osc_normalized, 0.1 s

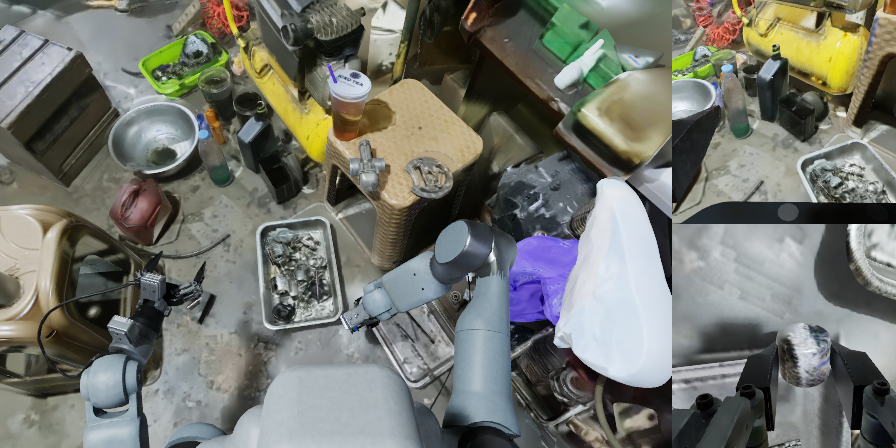R 379 -87 92, 10 11 -99, 88 46 14, 30. L 421 331 521, 93 -25 -27, -26 -97 0, 101. Camera 35 6 1474, 43 -2 -90, -3 -100 1

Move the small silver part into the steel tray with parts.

[0.082, 0.352, 0.119, 0.132, 0.000, 0.020, 1.00, 0.000, 0.000, 0.000, 0.000, 0.000, 0.000, -1.00]
